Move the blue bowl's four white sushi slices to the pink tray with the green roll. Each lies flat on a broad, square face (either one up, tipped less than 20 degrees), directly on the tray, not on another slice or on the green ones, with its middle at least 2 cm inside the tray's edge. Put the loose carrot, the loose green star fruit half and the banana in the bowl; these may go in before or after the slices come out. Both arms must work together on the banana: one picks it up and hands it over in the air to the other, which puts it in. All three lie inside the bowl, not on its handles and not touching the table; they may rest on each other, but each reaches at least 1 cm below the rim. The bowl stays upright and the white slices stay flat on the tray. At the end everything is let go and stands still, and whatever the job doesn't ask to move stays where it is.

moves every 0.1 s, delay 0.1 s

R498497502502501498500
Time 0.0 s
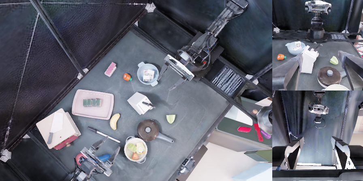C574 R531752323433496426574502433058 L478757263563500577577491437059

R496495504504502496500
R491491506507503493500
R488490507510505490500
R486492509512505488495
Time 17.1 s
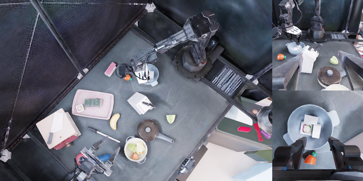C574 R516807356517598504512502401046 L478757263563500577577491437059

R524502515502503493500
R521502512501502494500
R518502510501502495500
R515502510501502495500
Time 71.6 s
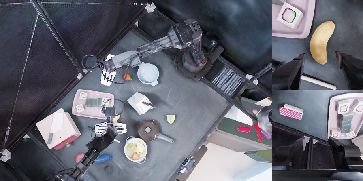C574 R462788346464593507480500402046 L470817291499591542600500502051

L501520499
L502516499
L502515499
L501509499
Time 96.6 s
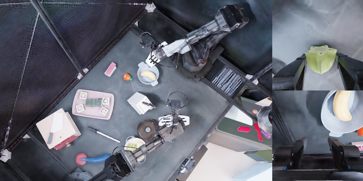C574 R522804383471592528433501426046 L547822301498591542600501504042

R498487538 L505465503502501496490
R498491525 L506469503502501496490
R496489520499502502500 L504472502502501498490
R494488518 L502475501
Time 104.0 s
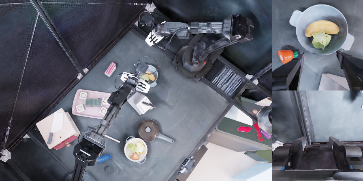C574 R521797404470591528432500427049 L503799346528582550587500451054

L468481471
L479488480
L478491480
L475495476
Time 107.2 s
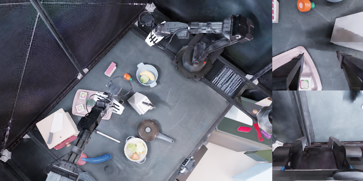C574 R521798404471592528432500427049 L476796321529581551587500451054

R480502475498492498500
R476503467498490498500
R480503472498491498500
R480502472498490498500
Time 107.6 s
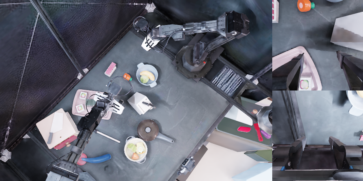C574 R514799395471593522440501420049 L477796321529581551587500451054

R478502470498490497500
R477502467498489497500
R476503466498489497500
R475502466498489497500
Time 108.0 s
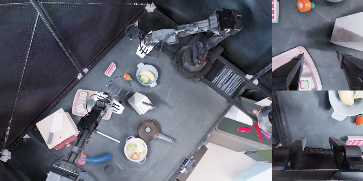C574 R507801385473595517449501414049 L477796321529581551587500451054

R475501467498489497500
R477501468498489498500
R480501471498491498500
R484500475499492498500
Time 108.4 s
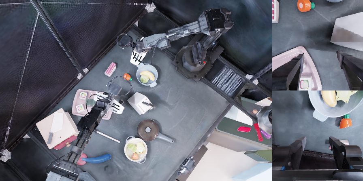C574 R499802375475596512459501409049 L477796321529581551587500451054

R487499481499494499500
R490499484499495499500
R491498486499495500500
R493497488499496500500
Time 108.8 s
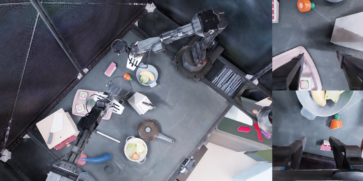C574 R495803370477597510465501407049 L477796321529581551587500451054

R496497492
R498497494
R499497496
R500497496
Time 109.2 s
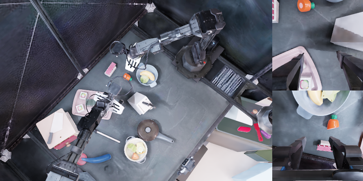C574 R494803369477597509466501406049 L477796321529581551587500451054

R499497497
R499496496
R500497498
R499497499
R500501500
R500504500
R500507500
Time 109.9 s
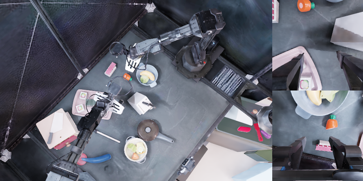C574 R494803368476597508467500406049 L477796321529581551587500451054

R502510500
R504512501
R505511501
R505508501
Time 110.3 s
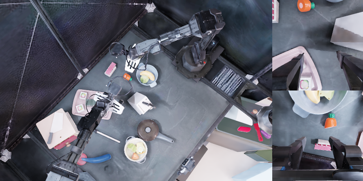C574 R493804368475596508467499405049 L477796321529581551587500451054

R505507502
R505507502
R504507502
R504505502
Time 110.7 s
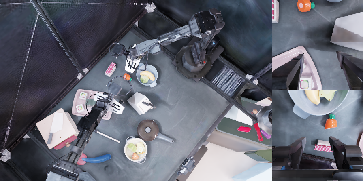C574 R493805368476597508467500405049 L477796321529581551587500451054

R502503500
R502502501
hold
hold
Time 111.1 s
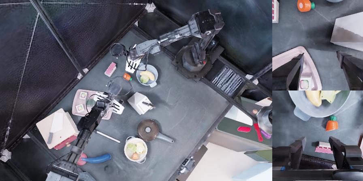C574 R494806368476597509467500406049 L477796321529581551587500451054

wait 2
R492502489500499501500
R485505478
R480513471500497502500
R478519470500497502500
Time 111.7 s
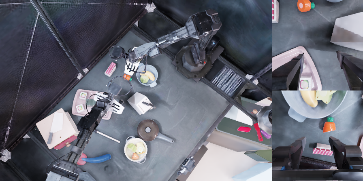C574 R491809363477597509468501405049 L477796321529581551587500451054

R483516479
R489519487
R494523494
R497525497
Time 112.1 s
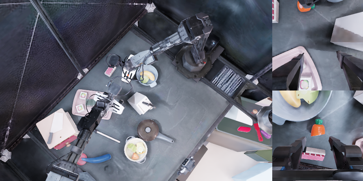C574 R487817358475597508469500405049 L477796321529581551587500451054

R502524499500499499500
R502520499
R501516500
R501510500
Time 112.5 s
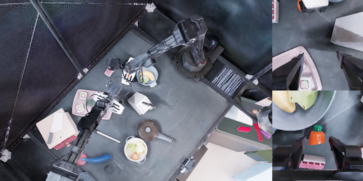C574 R488825358476597508470501405049 L477796321529581551587500451054

R501504500
hold
hold
R501500500500501500466
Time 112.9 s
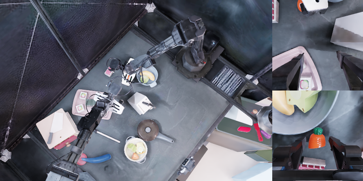C574 R488826358476597508470501405049 L477796321529581551587500451054

R501500499500500500466
R500500499500500500478
R500500499500500500482
R500500500500500500482
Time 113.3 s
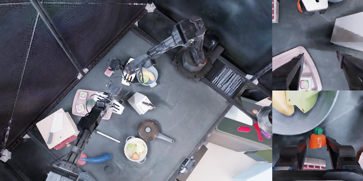C574 R488826358476597508469501405033 L477796321529581551587500451054

R500500500500500500483
R498492499500500501490
R495483498499500503490
R494473497499500503490
R491463497498500504490
R494462499499500502490
R499465502500500501490
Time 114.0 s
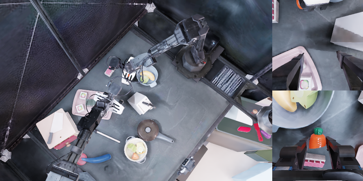C574 R488819358477597508469501405033 L477796321529581551587500451054

R499476502
R496483501
R494488500
R493488499499500503490
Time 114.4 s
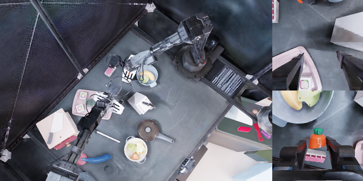C574 R490815358478597509469502405033 L477796321529581551587500451054

R493489499
R493490499499500503490
R495492501
R497496501
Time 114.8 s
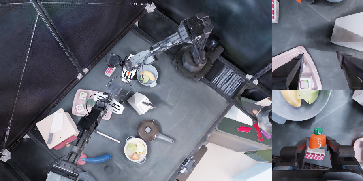C574 R488813358477597509469501405033 L477796321529581551587500451054

R498497500
hold
hold
hold
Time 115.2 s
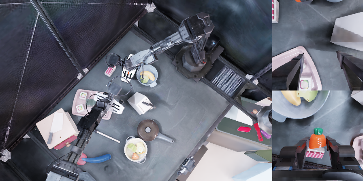C574 R488813358476597509469501405033 L477796321529581551587500451054

hold
R507498500501502504490
R515496500502504507490
R528494501505507511490
R536492500507507514490
R538490502509507516490
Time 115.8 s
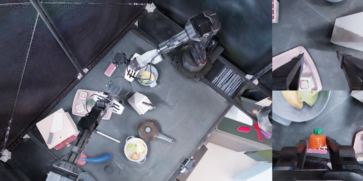C574 R494808359464592515459499409033 L476796321529581551587500451054

R538491502510507516490
R538494504511507516490
R537494504513507516490
R535499504514507515490
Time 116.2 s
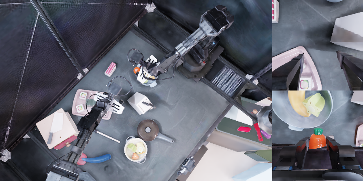C574 R505803359447580529447496415033 L476796321529581551587500451054

R533502503515508514490
R529505500516508514490
R528509498517509514490
R523515495517508512490
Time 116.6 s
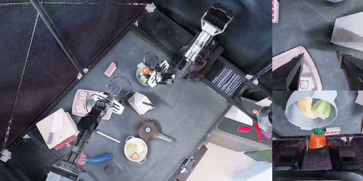C574 R515802357438564546437495422033 L476796321529581551587500451054

R520519493517507511490
R513526498515504506490
R507532502511500501490
R503530504507499499490
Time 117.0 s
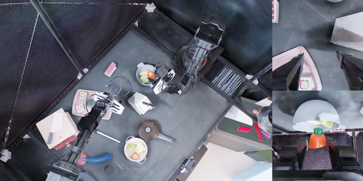C574 R520809355436552557432498426033 L476796321529581551587500451054

R503527506506499499490
R504518507505499499490
R504510507505499499490
R504506507505499499514
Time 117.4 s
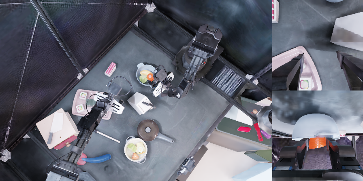C574 R520815354436551557433499426033 L476796321529581551587500451054

R504505508505499499512
R504505508505499499509
R504505508505499499500
R503495502503499500500
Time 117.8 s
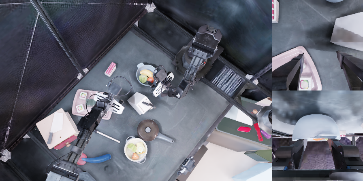C574 R520815355436550558433500426043 L476796321529581551587500451054

R503485496500500500500
R511476486
R517470475498500501500
R524471469
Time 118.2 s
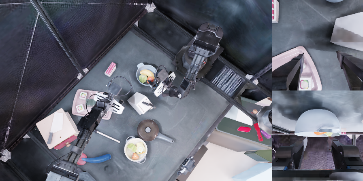C574 R523809352436550559433501426043 L476796321529581551587500451054

R525476470
R522479473
R514486482
R512488486
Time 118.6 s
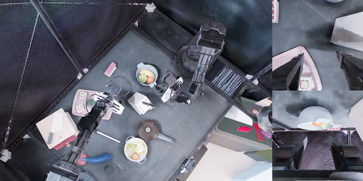C574 R530802344436549559433500426043 L476796321529581551587500451054

R511489486
R511489485
R510491486
R508493488
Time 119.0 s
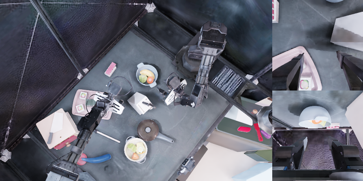C574 R534799340436550558433500426043 L476796321529581551587500451054

R507494490
R508493490
R509491488
R506494491
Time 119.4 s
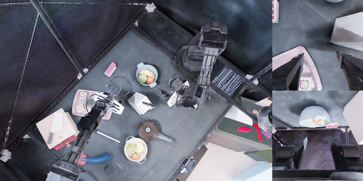C574 R536797337436550558432499426043 L476796321529581551587500451054

R503497494
R502499497
R501500497
R501500497
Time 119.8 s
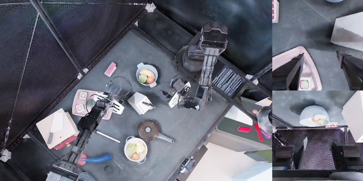C574 R537796336436550558432499426043 L476796321529581551587500451054

R501500497
R501499498
hold
hold
hold
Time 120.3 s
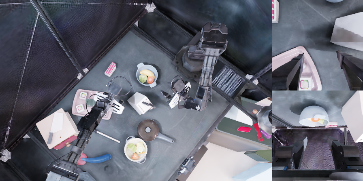C574 R537796336436550558433499426043 L476796321529581551587500451054

hold
hold
hold
hold
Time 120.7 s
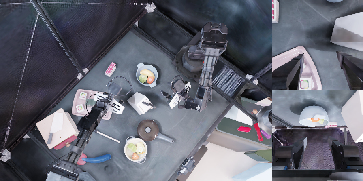C574 R537796335436550558433499426043 L476796321529581551587500451054

hold
hold
hold
hold
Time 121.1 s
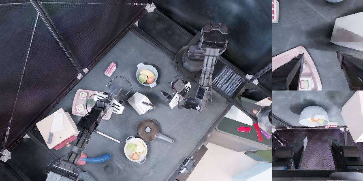C574 R537796335436550558433499426043 L476796321529581551587500451054

hold
hold
hold
hold
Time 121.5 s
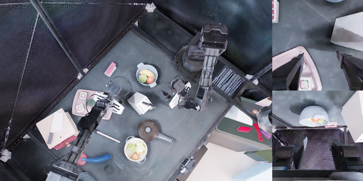C574 R537796335436550558433499426043 L476796321529581551587500451054

done
